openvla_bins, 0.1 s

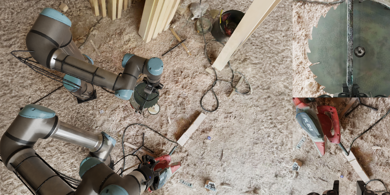R 51 309 681, 48 8 88, -28 -93 24, 30. L 40 -69 976, 0 24 97, -91 -41 10, 8. Camera 1172, 0 -23 -97

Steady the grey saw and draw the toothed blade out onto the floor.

131 125 131 131 121 124 86 128 128 128 128 128 128 0
